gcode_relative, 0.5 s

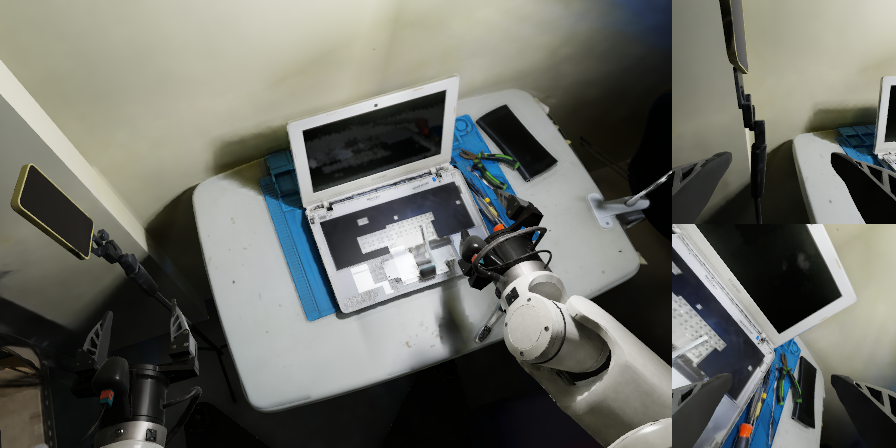R 378 -314 147, 87 -11 -48, 34 -56 75, 82. L 352 208 196, 95 -12 -28, -12 -99 2, 82. Camera 116 6 860, 40 -12 -91, -28 -96 0

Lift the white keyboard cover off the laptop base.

T1 G91 G1 X-50.8 Y62.2 Z11.9 A-3.4 B-7.7 C4.9 S82.4
